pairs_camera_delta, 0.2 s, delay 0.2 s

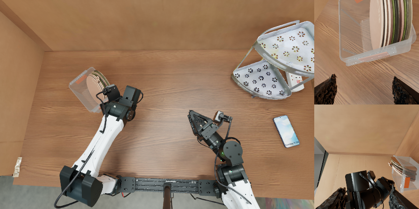R 130 43 660, -63 -73 25, 5 28 96, 44. L -222 1 792, -61 -18 78, 77 -39 51, 57. Camera 945, -6 -27 -96

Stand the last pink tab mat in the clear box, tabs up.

R: position x=+0 y=+0 z=+0 rotation rx=-0.1 ry=+0.0 rz=+0.0 grip=+1 | L: position x=+18 y=+3 z=-34 rotation rx=+6.0 ry=+1.3 rz=-2.4 grip=+1
